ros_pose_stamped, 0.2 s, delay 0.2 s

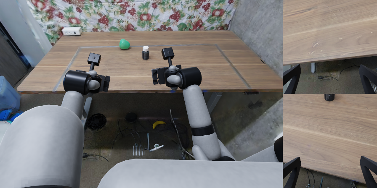R 593 -21 106, 79 23 -57, 28 -96 0, 89. L 536 288 107, 75 12 -65, -4 -97 -22, 89. Base. Camera 64 63 533, 68 3 -73, 3 -100 -1
right_pose: {position: {x: 0.5930, y: -0.0208, z: 0.1063}, orientation: {x: -0.877, y: -0.125, z: -0.459, w: 0.064}}
right_gripper: {position: 0.0894}
left_pose: {position: {x: 0.5357, y: 0.2882, z: 0.1072}, orientation: {x: -0.906, y: 0.063, z: -0.408, w: 0.095}}
left_gripper: {position: 0.0892}
base: {forward: 0.0000, left: 0.0000, turn_left: 0.000}

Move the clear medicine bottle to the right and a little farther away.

right_pose: {position: {x: 0.5931, y: -0.0211, z: 0.1065}, orientation: {x: -0.877, y: -0.124, z: -0.459, w: 0.064}}
left_pose: {position: {x: 0.5358, y: 0.2882, z: 0.1071}, orientation: {x: -0.906, y: 0.063, z: -0.408, w: 0.095}}
base: {forward: 0.0197, left: 0.0023, turn_left: 0.000}
